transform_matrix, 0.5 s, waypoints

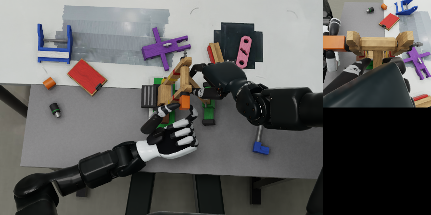R 453 -33 191, 2 74 -68, 100 -1 2, 22, tips -12 74 196, -5 114 194, -15 81 136, -37 91 130, -58 103 126. L 383 -21 229, 71 -18 68, -1 -97 -25, 19, tips 18 63 195, 27 136 187, 33 95 136, 54 101 128, 77 112 122. Camera 129 26 1140, 26 1 -96, 3 -100 0
right matrix: -0.007 1.000 0.021 0.453 0.676 -0.011 0.737 -0.033 0.737 0.020 -0.676 0.191; gripper: 0.022; thumb: -0.012 0.074 0.196; index: -0.005 0.114 0.194; middle: -0.015 0.081 0.136; ring: -0.037 0.091 0.130; little: -0.058 0.103 0.126
left matrix: -0.706 -0.008 0.709 0.383 -0.171 -0.969 -0.181 -0.021 0.688 -0.249 0.682 0.229; gripper: 0.019; thumb: 0.018 0.063 0.195; index: 0.027 0.136 0.187; middle: 0.033 0.095 0.136; ring: 0.054 0.101 0.128; little: 0.077 0.112 0.122

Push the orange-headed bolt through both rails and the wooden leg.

right matrix: -0.005 1.000 0.022 0.453 0.680 -0.012 0.733 -0.035 0.733 0.018 -0.680 0.190; gripper: 0.030
left matrix: -0.706 -0.009 0.708 0.383 -0.170 -0.969 -0.181 -0.021 0.688 -0.249 0.682 0.230; gripper: 0.033; thumb: 0.018 0.060 0.193; index: 0.027 0.138 0.187
